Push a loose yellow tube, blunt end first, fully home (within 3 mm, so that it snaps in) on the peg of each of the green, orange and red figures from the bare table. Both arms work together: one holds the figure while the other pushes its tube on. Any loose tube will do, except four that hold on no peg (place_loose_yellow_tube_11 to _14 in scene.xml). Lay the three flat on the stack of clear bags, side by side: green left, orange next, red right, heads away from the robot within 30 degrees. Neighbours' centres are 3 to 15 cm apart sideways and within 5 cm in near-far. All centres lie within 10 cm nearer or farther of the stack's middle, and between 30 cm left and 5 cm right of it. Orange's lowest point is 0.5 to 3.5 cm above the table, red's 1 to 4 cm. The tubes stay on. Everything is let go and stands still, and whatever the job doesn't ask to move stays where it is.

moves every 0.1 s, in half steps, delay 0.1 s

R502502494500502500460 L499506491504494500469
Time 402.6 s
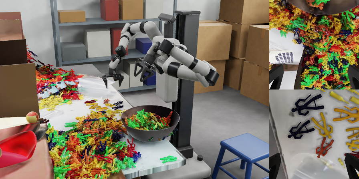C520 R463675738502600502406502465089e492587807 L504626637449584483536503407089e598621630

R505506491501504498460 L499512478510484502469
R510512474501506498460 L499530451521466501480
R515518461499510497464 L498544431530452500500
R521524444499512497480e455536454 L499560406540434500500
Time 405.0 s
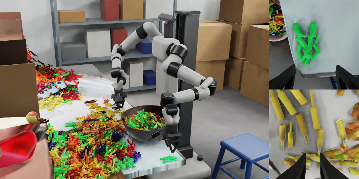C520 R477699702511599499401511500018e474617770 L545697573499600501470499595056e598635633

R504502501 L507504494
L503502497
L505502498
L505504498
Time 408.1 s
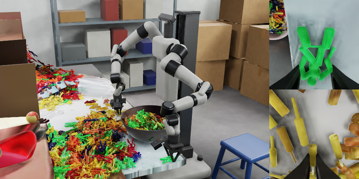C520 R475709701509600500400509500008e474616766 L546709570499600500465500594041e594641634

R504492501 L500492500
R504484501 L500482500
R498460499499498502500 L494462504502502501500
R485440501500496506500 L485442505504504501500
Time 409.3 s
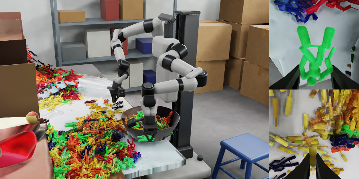C520 R462685699473596494419474447008e475584764 L512681581503598517498483598041e576614617

R439442481497444542500 L373410549519520518500
R441442480497444542500 L372414576528516523500e440466495
R445442482497446542500 L385426598535510528500
R442442483497446542500 L403440607539506527500
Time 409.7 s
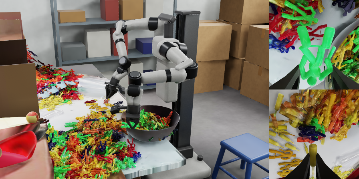C520 R453677697456588481449458425008e478573764 L493669594494594533510468594041e566607615

R443442481495444541500 L417458621543504522500
R441440480495444543500e522464515 L418462629545504521500e466524506
R436438483495446543500e518474520 L422470631540502519500e465534508
R441442487495448541500 L428476620532500516500
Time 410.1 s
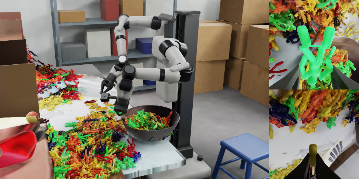C520 R445668694447574459495449414008e483566765 L477663617483580558517444581041e560613616

R447450489497454537500 L440496627527498512500
R455452488496460533500 L447510638526496510500
R471464485498470523500e502502524 L453524645523496506500
R481472487499480515500e499510532 L456526642521496506500
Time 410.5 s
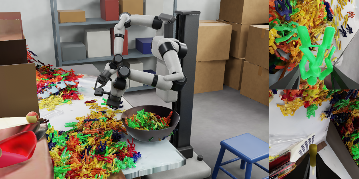C520 R436660691446561442531450419008e484564767 L465665646475567570519433571041e552630624

R487486500497494508500 L456522637519494505500
R493496506 L456522635520494503500
R496494500 L458526636522494504500
R494490498e501508522 L459524640524496505500
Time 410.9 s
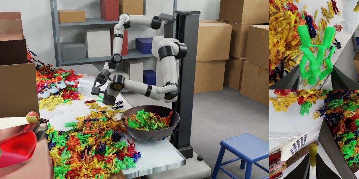C520 R436661692447560441532450420008e484566770 L457670668469560574518427566041e546643633

R494488498e499510525 L464520625522496504500e484534543
R496492500 L467514605518496504500e491504512
R498496499 L481508553506496502500
R499496497 L483500523504496501500
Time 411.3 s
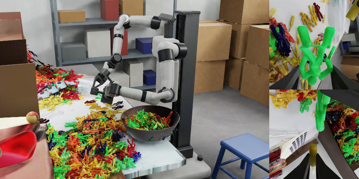C520 R435660692445559441533450420008e484567773 L452675689467551580517420558041e543651642

L490494515e495488492
Re498508516 L495494507e499486487
Re498508516 L499494497
L498492495
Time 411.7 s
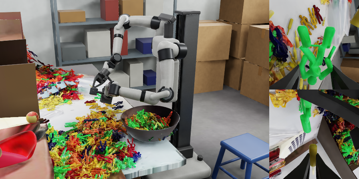C520 R434659691445558440534450420008e484567773 L451676692467550580517420557041e542650641

L497492497
L497492497
L499494497
hold
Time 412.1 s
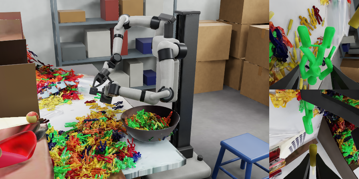C520 R434659692445559441533450420008e484567774 L451675692467549581517419556041e542650641

hold
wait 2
R503500499
R504502500
R509506499
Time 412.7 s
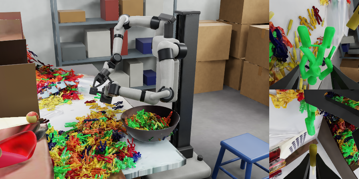C520 R435660692446559440533450420008e483568775 L451675691467549581517419556041e542650641

R511510500499502502500
R515512501e493520512
R517516500e492524516
R514514503
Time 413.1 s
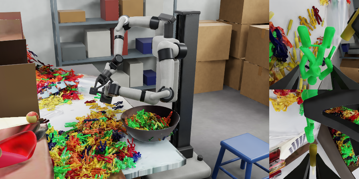C520 R438662692445559441533450420008e483570776 L451675691467549581517419556041e542650641

R508510503
R513510499
R514512497
R516514497e493518506
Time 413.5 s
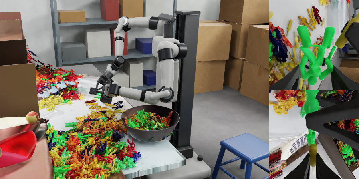C520 R439663692444558441533450420008e482572777 L451675691467549581517419556041e542650641

R518514496e494520511
R517514500
R520514499
R520514497
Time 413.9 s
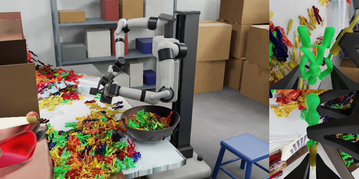C520 R441665692444558441533450420008e481575778 L451675691467549581517419556041e543650641

R525518496
R520516497e495518507
R520516497e495520509
R515510499
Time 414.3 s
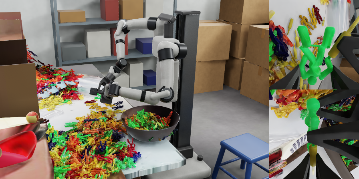C520 R442666691442557441533450420008e481576778 L451675691467549581517419556041e543650641

R511506500 L497498501
R509504499 L496496500
R505502498 L496496499
R507502498 L498496499
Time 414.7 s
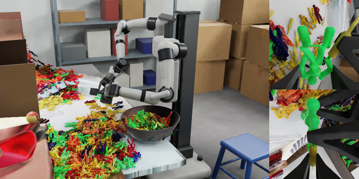C520 R442666692443557441533450420008e481577779 L451675691467549581517419556041e543650641

R507504498e500508506
R510504497e500508506
R509506499
R509506499
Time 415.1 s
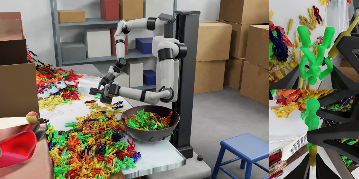C520 R442666691443558441533450420008e481577780 L451675691467549581517419556041e542649641

R510506497
R509506499
R509504499
R509504499
R507504498 L500500500500500500520
R507504498 L500500500500500500520
L501500498500500500514e503478475
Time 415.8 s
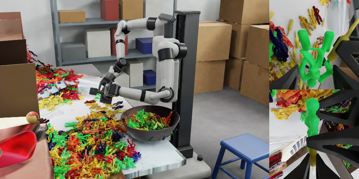C520 R444667691445559441533450420008e481577780 L450675691466549580517419557058e543648640

R493496502 L504498500e505472470
R493498506498506499500 L508486484
R493498512500510496500 L513484475
R497500537500526483500 L520478463
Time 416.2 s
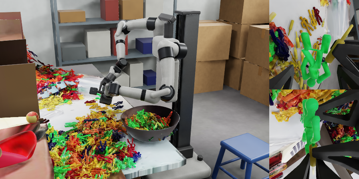C520 R445667693445561443528449419008e482577783 L451672687465548580517419556060e544644635

R493504564502540473500e521498548 L523476455e521456455
R491502593501558462500e531494565 L528486465496508500500e518452458
R488506617503572452500 L525492473492514504500
R492508631503580446500 L528502504487532512500
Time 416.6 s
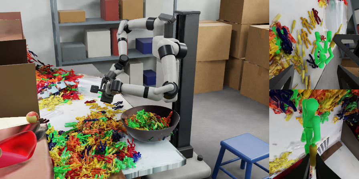C520 R446669707447576462487448415008e486577790 L454667681468549581522420556060e546638630

R489504633503582446500 L534510523480548518500
R493506634506582445500 L539510538474566529500e481428470
R497508635506582445500 L547510547470578534500e478408468
R498506632503582446500 L546510536465582538500
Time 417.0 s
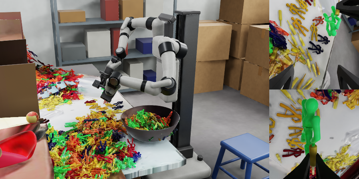C520 R445670731468594489428468439008e493574801 L462670690494557582559437549060e542629627

R497510633502584448500 L543508533464580540500
R496516633501588456500 L540510536468582539500
R500520626499590463500 L535514539471584538500
R508530616495594475500 L519522535473584537495
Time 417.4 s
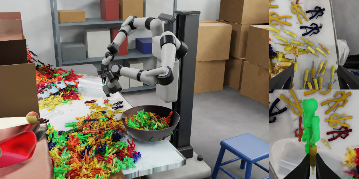C520 R446673757499600497400499500008e498575807 L470672699518578560596472508059e535616626

R504534615497598486500 L504524536476586536495
R507538614497598490500 L489532530480586535490
R507536614496598492500 L481536534483590534490e446512542
R506536615498600493500 L477540532484590532490
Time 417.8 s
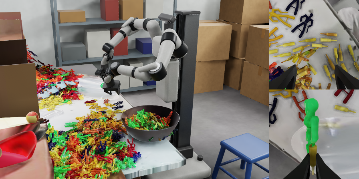C520 R447680777503600491423508563008e500577810 L466677706524590536587496451046e525614633

R507536618499600491500 L479542535484590530490
R505536606498594493500 L479540535484590530490
R502534599498590495500 L477540532484588532490
R501536571498570495500 L477540532486586533490e448490560
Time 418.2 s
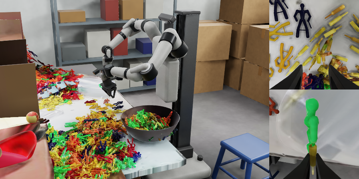C520 R449687793502599487470513595008e502579812 L460683712518597515548505412032e516616643

R501538549500554496500 L477544532486584531490e454490562
R500536506501530498500 L478548524488568526492
R499536478500514500500 L484554520490554520500
R499528457 L497556509494532511500
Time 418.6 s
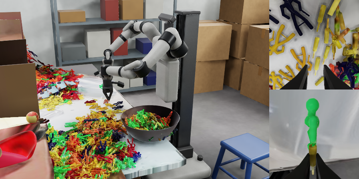C520 R449694798500599486495514599008e500583812 L454690718501600503500503400021e508616653

R503524452 L508556503495516502500
R504524448 L508540496496506500500
R508528445 L509526493
R510530455 L508516495
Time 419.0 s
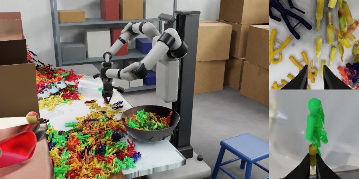C520 R448698788499599486496514599008e497586811 L455697719499600501493501400021e507619657

R510530467 L507512492
R497520473 L507512494
R496516477 L507512492
R498510489e487502484 L507512492
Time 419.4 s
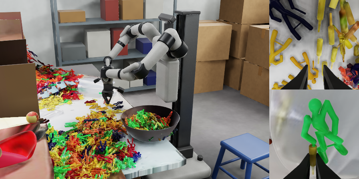C520 R450703782501599485495515599008e495590809 L455697719499600501493501400021e507619657

R497506497e488496485 L505510491
R487496500501502503514 L502506494
R475488493498502506512 L501504496
R488492498499502502509
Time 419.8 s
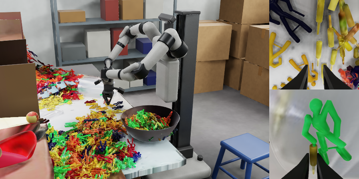C520 R451705782501599487495513599018e493590808 L455698719500600500493500400021e507620657

R491494501
R491494501
R491494501
R493496502
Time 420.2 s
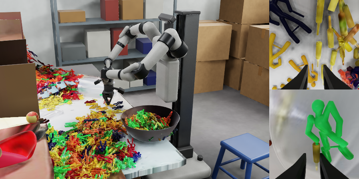C520 R451705782501599486496514599018e493590808 L455698719500600500493500400021e507620657

R497498503
hold
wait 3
L501506498
L500514496
